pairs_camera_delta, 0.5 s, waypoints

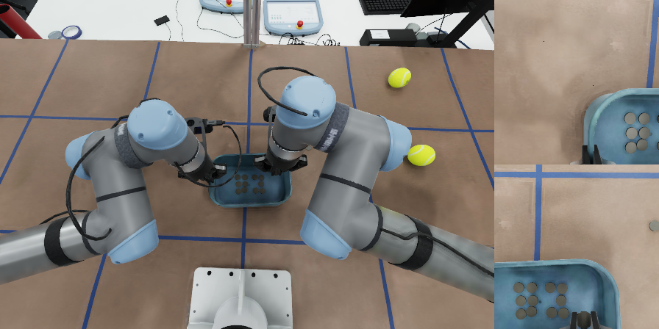R 82 18 581, 1 36 93, 100 -1 0, 18. L -108 42 604, 11 35 93, 99 -8 -8, 7. Camera 647, 0 -36 -93

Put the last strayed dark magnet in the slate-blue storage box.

R: position x=-58 y=+23 z=+26 rotation rx=+0.0 ry=+0.0 rz=-0.1 grip=-18 | L: position x=+0 y=+0 z=+0 rotation rx=-0.3 ry=-0.2 rz=-0.1 grip=-7
